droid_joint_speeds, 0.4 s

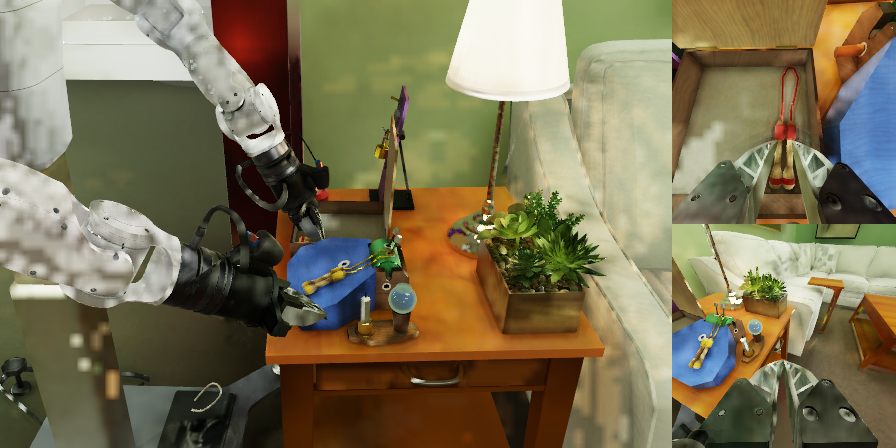R joints -64 -13 20 -97 67 -8 -2, 479 -281 151, 77 36 -53, 42 -91 0, 7. L joints 52 -51 -13 -88 -97 21 50, 461 149 26, 45 -1 -89, -1 -100 0, 19. Camera 527 -976 681, -2 87 -49, 100 3 0

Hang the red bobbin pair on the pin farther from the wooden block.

[0.00, 0.00, 0.00, 0.00, 0.00, 0.00, 0.00, 0.94, -0.04, 0.01, -0.02, -0.02, -0.04, 0.05, 0.02, 0.84]
